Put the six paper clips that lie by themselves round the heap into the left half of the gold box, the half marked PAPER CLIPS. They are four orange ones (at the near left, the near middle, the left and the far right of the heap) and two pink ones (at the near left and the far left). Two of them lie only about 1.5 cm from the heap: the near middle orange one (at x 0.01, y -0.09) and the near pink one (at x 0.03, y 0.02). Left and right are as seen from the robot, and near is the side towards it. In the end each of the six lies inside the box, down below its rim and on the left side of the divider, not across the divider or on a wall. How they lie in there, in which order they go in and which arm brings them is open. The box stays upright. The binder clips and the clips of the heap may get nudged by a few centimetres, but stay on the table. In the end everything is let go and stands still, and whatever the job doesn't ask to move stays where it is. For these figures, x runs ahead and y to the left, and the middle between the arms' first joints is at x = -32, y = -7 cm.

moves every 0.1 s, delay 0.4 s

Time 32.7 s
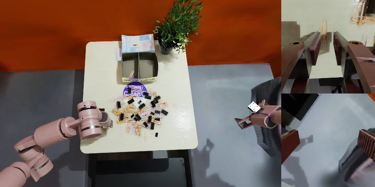C571 R615708300497595530576483563082e648679251 L465731288501600500600499500020e412672260

L498503503
L498504502500501500500
L499504502
L499502502
L499502501
L499503501
L500503501
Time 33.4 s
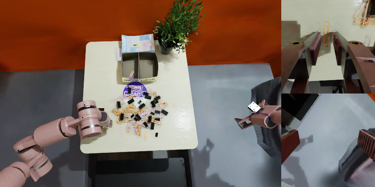C571 R615708300497595530576483563082e648679251 L464733289501600500600499499020e411672260

L500503500
L500502500
L500502500
L500503500
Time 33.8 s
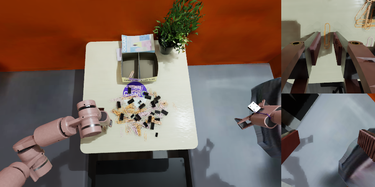C571 R615708300497595530576483563082e648679251 L464734290501600500600499499020e411673260

L500503500
L499502500
L499502500
L500502500
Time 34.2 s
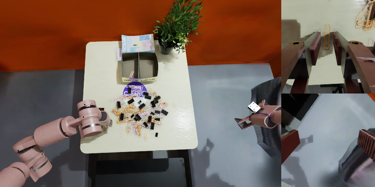C571 R615708300497595530576483563082e648679251 L464735290501600500600499499020e411673260

L500502501500501500500
L500503501
hold
hold
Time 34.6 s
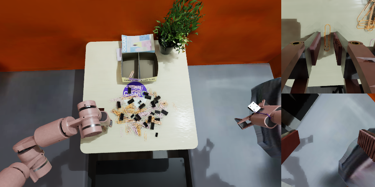C571 R615708300497595530576483563082e648679251 L464736290501600500600499499020e410673260

hold
hold
L499500500
L499499500501500501500
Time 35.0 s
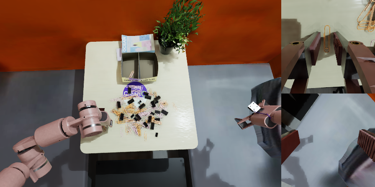C571 R615708300497595530576483563082e648679251 L464737290501600500600499499020e410673260

L500500500500500501494
L501500500500500500494
L500499500500500501495
hold
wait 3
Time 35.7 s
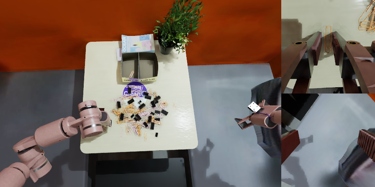C571 R615708300497595530576483563082e648679251 L463737290500600500600500499016e410673260

L500500500501500500493
L500500500501500500493
hold
hold
hold
